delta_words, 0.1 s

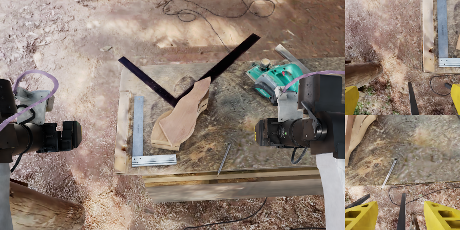R 256 525 236, -2 91 41, 100 1 1, 47. L -288 495 219, -4 89 46, 100 1 7, 94. Camera 814, 0 88 48, 100 0 0

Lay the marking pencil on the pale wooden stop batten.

R left 25 down 69 away 7 tipnear 3 cw 11 tipleft 1 close 12
